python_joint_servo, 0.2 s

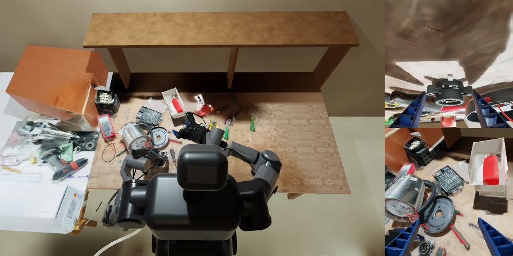R joints -48 -37 50 -114 151 -52 138, 441 85 210, 54 64 -55, 60 -75 -27, 82. L joints 5 27 -6 -117 37 67 -68, 351 199 23, 44 -31 -84, 58 82 0, 61. Camera -158 -20 1359, 46 3 -89, 2 -100 -2
right.servo_j([-0.846, -0.647, 0.866, -1.987, 2.634, -0.905, 2.407])
right.gripper.move(0.082)
left.servo_j([0.087, 0.471, -0.112, -2.040, 0.653, 1.165, -1.184])
left.gripper.move(0.061)

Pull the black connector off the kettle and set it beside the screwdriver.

left.servo_j([0.121, 0.507, -0.069, -2.146, 0.688, 1.227, -1.215])
left.gripper.move(0.062)
